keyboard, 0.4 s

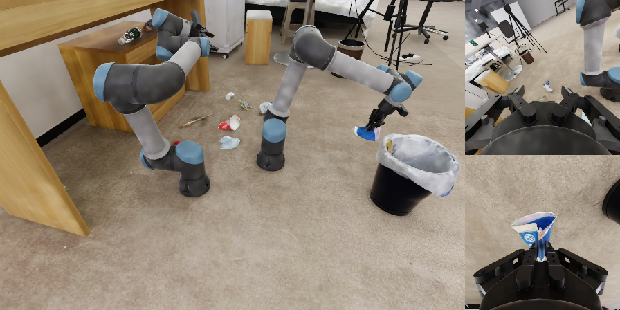R 698 703 1094, -33 94 6, -17 1 -98, 13. L -88 349 1303, 75 46 47, 26 45 -85, 85. Camera 885, 0 63 78, 100 0 0

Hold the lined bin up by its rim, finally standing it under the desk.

R> x13 L> d166 r67 s79 k3 e23 j2
